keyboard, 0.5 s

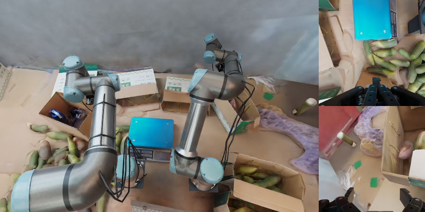R 522 938 884, 65 75 -15, -73 55 -40, 88. L -365 819 516, 0 100 0, -15 0 -99, 1. Camera 1272, -1 86 51, 100 1 0

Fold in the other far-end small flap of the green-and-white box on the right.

R> d1 f24 w1 L> x1
